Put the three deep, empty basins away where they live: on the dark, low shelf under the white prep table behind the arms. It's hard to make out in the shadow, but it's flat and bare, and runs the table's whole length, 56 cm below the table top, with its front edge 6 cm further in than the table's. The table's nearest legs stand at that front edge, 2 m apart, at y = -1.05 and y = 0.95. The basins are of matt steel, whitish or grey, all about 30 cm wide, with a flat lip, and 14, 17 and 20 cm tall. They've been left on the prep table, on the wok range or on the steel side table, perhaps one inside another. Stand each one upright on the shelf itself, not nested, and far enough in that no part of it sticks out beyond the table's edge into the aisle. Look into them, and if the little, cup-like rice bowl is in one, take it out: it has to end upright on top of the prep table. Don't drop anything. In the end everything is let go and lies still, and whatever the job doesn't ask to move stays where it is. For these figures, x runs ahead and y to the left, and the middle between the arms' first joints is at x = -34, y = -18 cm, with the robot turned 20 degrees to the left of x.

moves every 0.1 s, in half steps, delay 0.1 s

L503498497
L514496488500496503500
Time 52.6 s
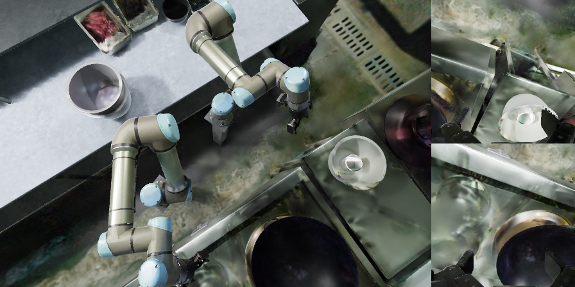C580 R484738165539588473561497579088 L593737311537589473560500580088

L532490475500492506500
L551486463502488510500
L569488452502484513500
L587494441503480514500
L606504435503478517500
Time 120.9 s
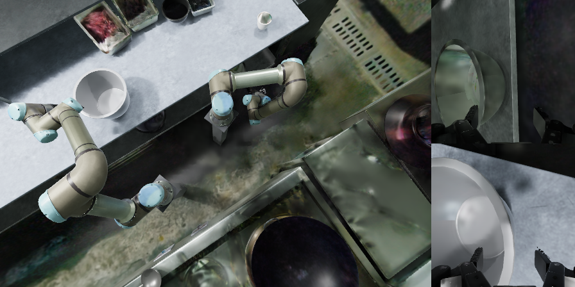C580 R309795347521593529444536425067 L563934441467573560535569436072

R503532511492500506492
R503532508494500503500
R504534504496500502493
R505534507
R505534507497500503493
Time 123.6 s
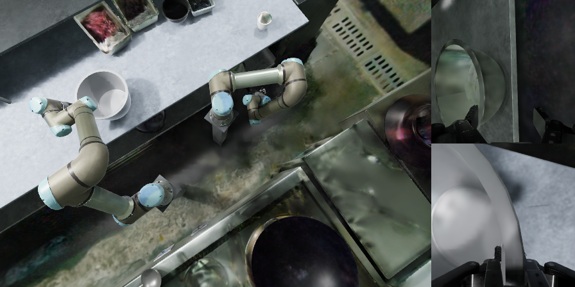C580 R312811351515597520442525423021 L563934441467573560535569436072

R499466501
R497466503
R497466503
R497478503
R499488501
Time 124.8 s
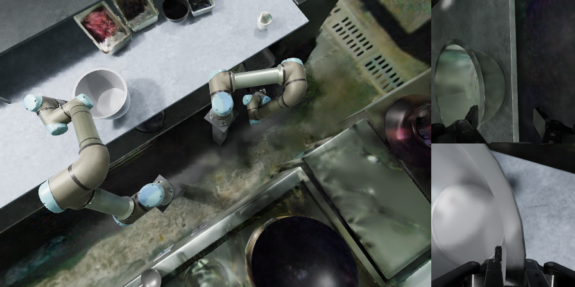C580 R312804351515597520442525423020 L563934441467573560535569436072

hold
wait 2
R494498486500496500490
R474494449500488500490
R448488389503478500490
R430484329504466501490
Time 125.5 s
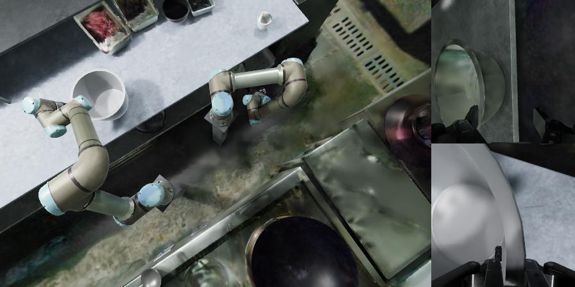C580 R307803343514597522447525419020 L563934441467573560535569436072

R428482278507456501490
R440482240507446501490
R461486213507442501490
R491490200506438503490
R524498203507436504490
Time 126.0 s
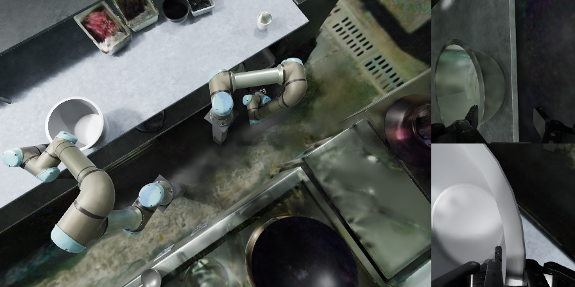C580 R295799284501595530483530406020 L563934441467573560535569436072

R556506219506436505490
R581514248506438505490
R598518283506444505490
R602520322506450505490
R595520362504458504490
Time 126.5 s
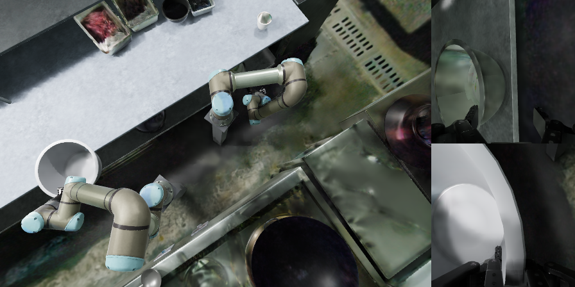C580 R313802228482593531526535410020 L563934441467573560535569436072

R577518402503468503490
R550512443501480501490
R522508477500492500490
R504504496
hold
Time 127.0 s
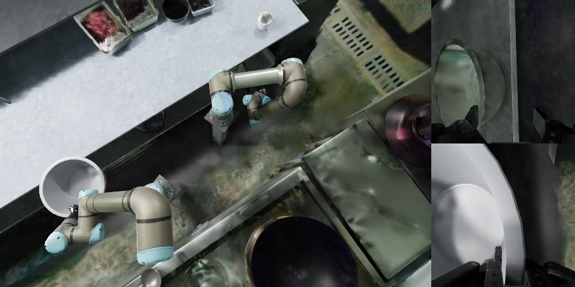C580 R324804214476593529539536415020 L563934441467573560535569436072

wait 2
R499508499
R493526496500494497490
R483552492501488493490
R475582488500482489490
R475606485499480486490
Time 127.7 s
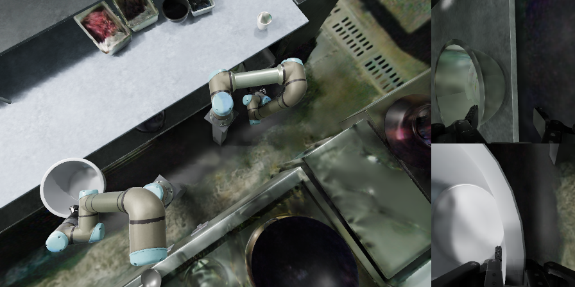C580 R321812213478594528545535418020 L563934441467573560535569436072

R481630482499476483490
R488646483501472482490
R501658482499470480490
R515664481499468480490
R530666482498468479490
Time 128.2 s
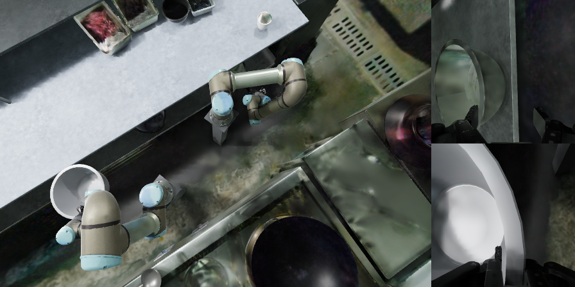C580 R318844209486596523566527430020 L563934441467573560535569436072

R545662484498466479490
R557652485496468480490
R565638489498470482490
R569622490497474483490
R568602492497476486490
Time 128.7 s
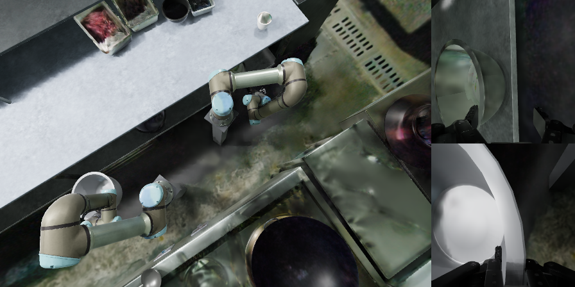C580 R330878206495598519584514448020 L563934441467573560535569436072

R562580492497480489490
R548556495497484492490
R532534497498490493490
R517514499
R506504500
